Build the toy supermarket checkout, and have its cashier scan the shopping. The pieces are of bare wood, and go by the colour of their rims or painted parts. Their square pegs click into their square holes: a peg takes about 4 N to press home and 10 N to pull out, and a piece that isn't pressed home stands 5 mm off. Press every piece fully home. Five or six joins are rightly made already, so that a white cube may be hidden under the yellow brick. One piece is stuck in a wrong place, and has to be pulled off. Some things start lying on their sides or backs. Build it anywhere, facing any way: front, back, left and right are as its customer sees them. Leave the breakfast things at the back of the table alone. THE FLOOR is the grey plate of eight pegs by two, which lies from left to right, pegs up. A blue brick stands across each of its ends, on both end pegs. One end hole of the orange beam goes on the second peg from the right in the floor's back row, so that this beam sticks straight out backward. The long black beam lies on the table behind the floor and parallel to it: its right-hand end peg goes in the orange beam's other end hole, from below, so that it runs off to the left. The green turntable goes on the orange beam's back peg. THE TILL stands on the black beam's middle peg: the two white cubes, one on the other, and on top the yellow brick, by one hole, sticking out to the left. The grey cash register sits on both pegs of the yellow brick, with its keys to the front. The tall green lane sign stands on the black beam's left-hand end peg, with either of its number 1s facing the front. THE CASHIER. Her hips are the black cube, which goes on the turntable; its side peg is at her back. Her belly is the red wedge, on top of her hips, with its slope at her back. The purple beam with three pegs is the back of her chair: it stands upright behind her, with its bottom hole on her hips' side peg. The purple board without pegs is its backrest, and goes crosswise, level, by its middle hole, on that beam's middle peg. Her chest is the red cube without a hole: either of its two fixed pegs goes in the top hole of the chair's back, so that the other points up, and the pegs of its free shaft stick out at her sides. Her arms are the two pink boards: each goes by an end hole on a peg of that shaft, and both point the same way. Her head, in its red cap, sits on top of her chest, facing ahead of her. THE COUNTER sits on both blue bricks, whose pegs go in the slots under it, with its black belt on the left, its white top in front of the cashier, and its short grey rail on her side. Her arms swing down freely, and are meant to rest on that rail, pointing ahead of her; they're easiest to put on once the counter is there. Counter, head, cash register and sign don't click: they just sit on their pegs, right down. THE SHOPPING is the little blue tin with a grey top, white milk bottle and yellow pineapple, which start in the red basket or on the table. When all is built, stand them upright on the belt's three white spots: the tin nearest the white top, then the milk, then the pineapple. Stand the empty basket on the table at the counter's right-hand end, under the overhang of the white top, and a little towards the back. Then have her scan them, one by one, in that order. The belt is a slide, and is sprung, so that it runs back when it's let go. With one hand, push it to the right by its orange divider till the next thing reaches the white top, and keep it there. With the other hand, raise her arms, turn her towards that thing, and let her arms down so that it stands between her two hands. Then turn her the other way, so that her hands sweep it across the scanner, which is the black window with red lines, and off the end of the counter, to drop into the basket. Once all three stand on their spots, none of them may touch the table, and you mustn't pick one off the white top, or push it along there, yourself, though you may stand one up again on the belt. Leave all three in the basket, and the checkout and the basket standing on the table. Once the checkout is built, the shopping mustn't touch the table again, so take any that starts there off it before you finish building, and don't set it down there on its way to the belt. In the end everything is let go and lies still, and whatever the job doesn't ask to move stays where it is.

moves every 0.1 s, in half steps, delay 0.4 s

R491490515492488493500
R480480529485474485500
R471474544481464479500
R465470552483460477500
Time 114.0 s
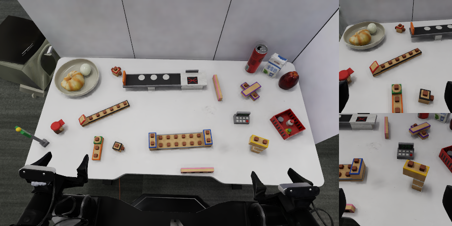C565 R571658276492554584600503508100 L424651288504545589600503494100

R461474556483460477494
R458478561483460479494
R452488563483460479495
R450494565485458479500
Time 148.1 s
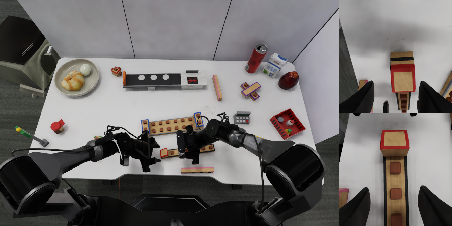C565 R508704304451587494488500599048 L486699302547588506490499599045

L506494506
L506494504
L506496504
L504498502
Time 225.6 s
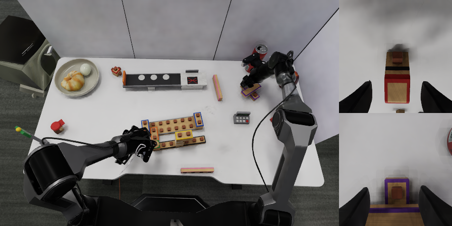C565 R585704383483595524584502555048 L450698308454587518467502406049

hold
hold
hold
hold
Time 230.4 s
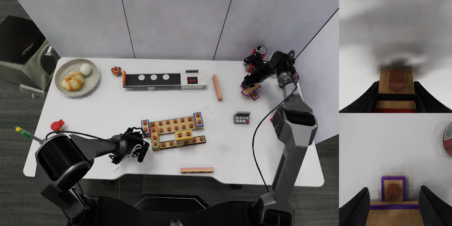C565 R586704383483596524584501555049 L443710310455587518467503406031

L593414573534492464490
L588426559530492464490
L585436545526494464490
L580446537522496467490
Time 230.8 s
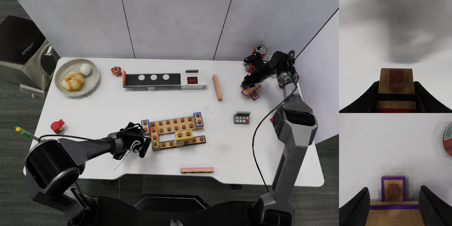C565 R586704383483596524584501555049 L448702315461589524467511406031

L586452535520496465490
L592452532520496463490
L590454529518496463490
L594460524516498463490
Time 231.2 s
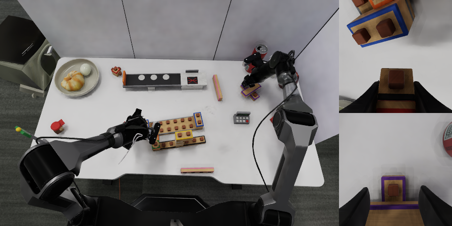C565 R586704383483596524584501555049 L460693325475590536474529408031

L598464522514498461490
L597464520514498463490
L601464516512500461490
L603466514510500459490
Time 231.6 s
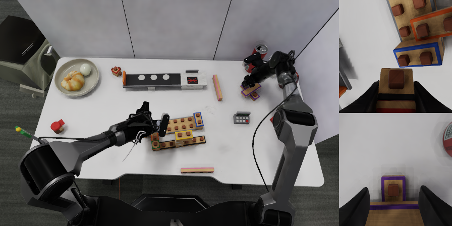C565 R586704383483596524584501555049 L472688331489589544482542411031

L601468512510500459490
L605468506508500459490
L606468502505500458490
L606468500503502458490
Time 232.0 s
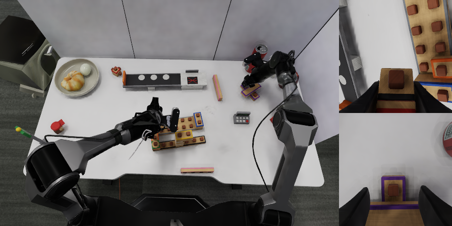C565 R586704383483596524584501555049 L485685334505587550491550414031

L608470495501502458490
L610472489501502458490
L607474487499502458490
L609476481497504458490
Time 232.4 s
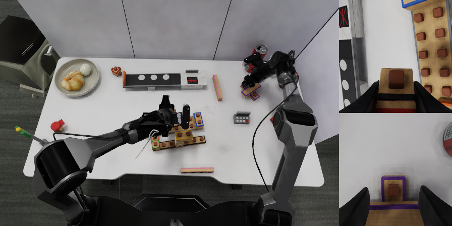C565 R586704383483596524584501555049 L499684336520583552501553415031

L609476479495504458490
L607474477495504458490
L604478472493506458490
L604480466491506456490
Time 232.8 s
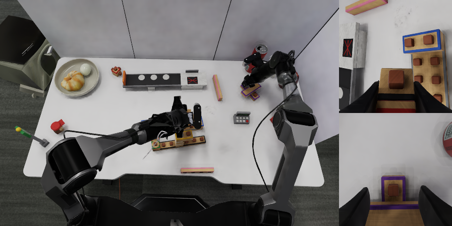C565 R586704383483596524584501555049 L512684335534579552510552415031

L602480464489506459490
L600484458487506459490
L598486456486508461490
L595488454486508461490
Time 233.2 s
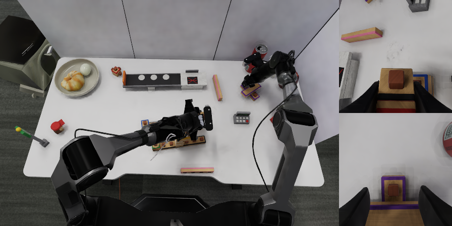C565 R586704383483596524584501555049 L527685333549573548517547413031

L591490450484510463490
L589494444482510463490
L585496443480508463490
L579504441478510465490
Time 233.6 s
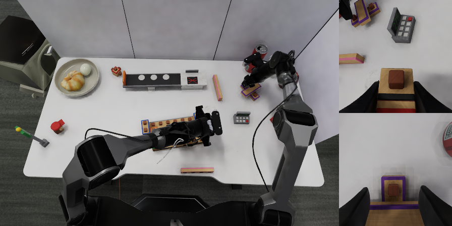C565 R586704383483596524584501555049 L540688327562566542522536409031

L572510437480512469490
L566510438480512471490
L555498451487510477490
L542496461489508481490
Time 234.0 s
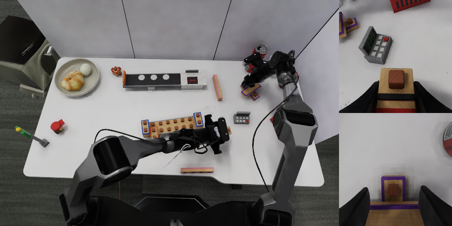C565 R586704383483596524584501555049 L552694319575559532524521405031

L534496466491506483490
L530498468493506484490
L526498470493506488490
L522494475493506488490
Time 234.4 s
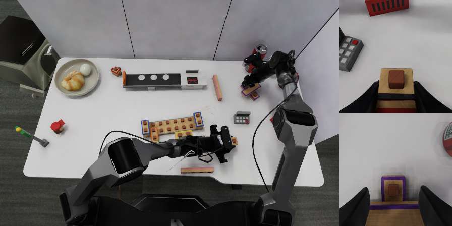C565 R586704383483596524584501555049 L559701312581554523521509403031

L521490477495504490490
L521486479497504490490
L521486479497504490490
L521488479495504490490
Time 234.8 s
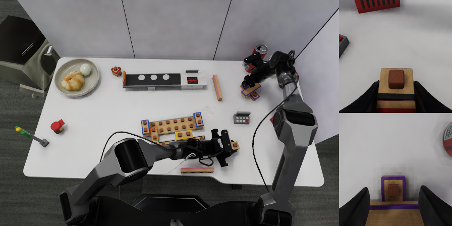C565 R586704383483596524584501555049 L561706308583552518520502402031

L519488479495504490490
L519484481497504490490
L519476483500504492490
L517474485500502492490
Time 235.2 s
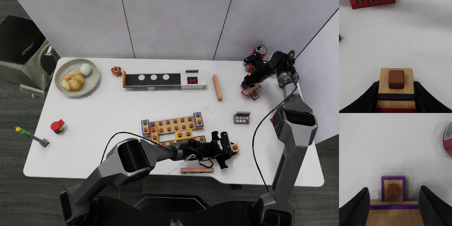C565 R586704383483596524584501555049 L562709306584552516518500402031

L517474487500502492490
L517474487502502492490
L515474489502502492490
L513476491502502494490
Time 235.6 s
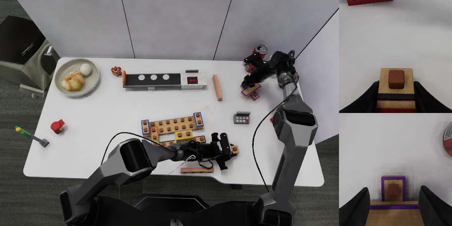C565 R586704383483596524584501555049 L562710305585551514518498402031

L510480495
L508482502
L506484504
L504488502
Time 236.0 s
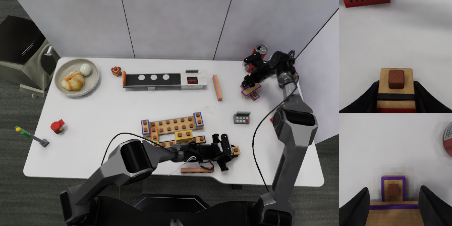C565 R586704383483596524584501555049 L563710304585550514517498402031

L502494502
hold
hold
hold
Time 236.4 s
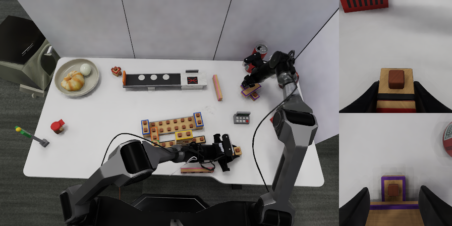C565 R586704383483596524584501555049 L564708304586549514517498401031

hold
L500508500
L500516500
L500520500
L500524500
L498526500498500502490
L498524498
